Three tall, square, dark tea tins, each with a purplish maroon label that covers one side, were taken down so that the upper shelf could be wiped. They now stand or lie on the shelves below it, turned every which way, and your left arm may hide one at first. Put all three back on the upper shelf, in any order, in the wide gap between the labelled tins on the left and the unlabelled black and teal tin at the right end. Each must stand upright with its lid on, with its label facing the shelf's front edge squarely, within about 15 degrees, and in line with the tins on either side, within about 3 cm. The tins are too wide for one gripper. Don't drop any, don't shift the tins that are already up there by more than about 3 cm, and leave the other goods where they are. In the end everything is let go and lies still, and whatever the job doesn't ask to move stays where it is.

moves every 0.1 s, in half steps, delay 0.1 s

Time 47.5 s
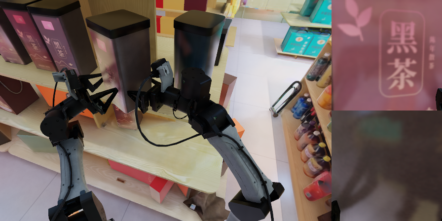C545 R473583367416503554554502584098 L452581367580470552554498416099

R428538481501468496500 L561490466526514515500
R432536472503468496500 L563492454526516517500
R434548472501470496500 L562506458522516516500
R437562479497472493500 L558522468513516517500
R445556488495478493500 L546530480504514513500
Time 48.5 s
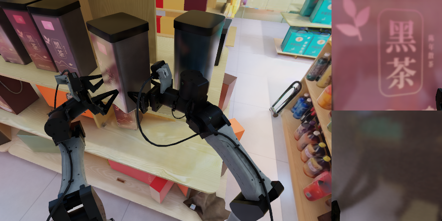C545 R472586368415501553553500585098 L452584368580469551554502416099

R527502486500494500500 L478516496494496497500
R540500483500498500500 L469518493491488494500
R558492457 L455516488493482495500
R573486432 L451510481497480495500
R553486442504496503500 L463512491497486495500
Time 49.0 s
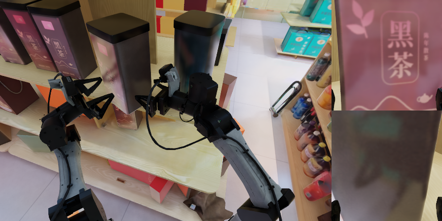C545 R482587363415503553553501585098 L446584363577471557560503420099

R526486466504496503500 L477516506495494493500
R499502494 L490516512495498493500
R490518512496496497500 L490516512497498493500
R490516512 L490516512497498493500
R490514510 L490514512497498493500
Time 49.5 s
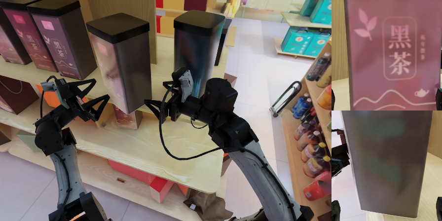C545 R486584357415500552552500585098 L445585362576471559562501421099

R490512510 L492508511
R492510511 L493504507
R497504506 L495500505
L495500505
L497500504
